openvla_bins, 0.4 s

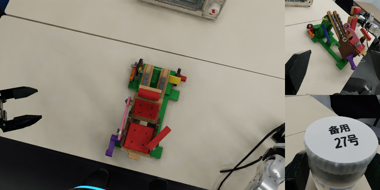R 432 92 739, 68 -59 43, 71 68 -20, 58. L -241 20 604, 93 -19 31, 36 67 -65, 81. Camera 808, 0 -26 -97

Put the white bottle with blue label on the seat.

128 127 126 128 128 128 53 128 128 128 128 128 128 255
